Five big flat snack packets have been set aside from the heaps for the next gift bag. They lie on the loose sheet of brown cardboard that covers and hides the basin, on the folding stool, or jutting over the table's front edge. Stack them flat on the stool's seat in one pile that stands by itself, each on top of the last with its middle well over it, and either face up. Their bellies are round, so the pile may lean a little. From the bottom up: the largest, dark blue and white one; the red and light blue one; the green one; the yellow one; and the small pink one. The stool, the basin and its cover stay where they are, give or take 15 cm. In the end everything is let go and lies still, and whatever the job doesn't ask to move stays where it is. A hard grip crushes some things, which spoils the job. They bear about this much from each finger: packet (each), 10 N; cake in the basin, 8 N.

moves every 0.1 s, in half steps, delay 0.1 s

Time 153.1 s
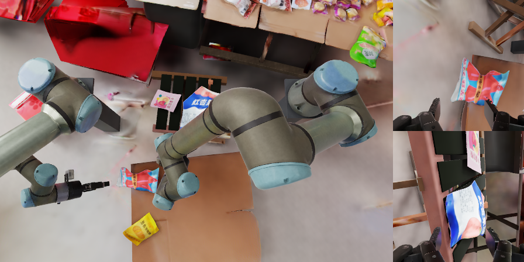C579 R493765296529546584515411544064 L394803244570570514569429513064

R495476490
R497476490
R495472490
R495464486
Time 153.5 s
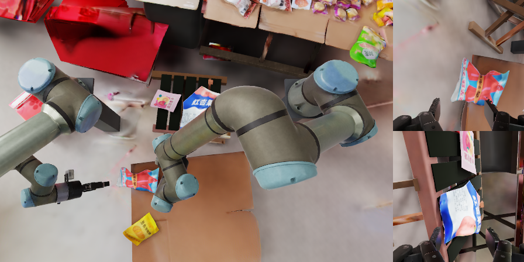C579 R492760295529546584515411544064 L394803244570570514569429513064

R493464489
R495476490
R495488494
R500496496
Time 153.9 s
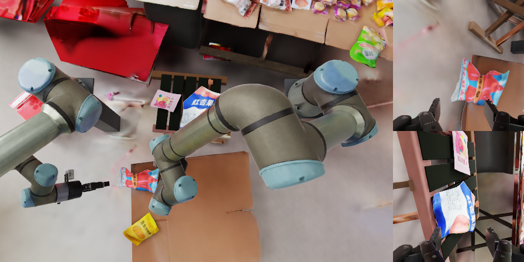C579 R492756293529547584515411544064 L394803244570570514569429513064

R500496498
R500496498
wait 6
R509498489
R534492456498498500500
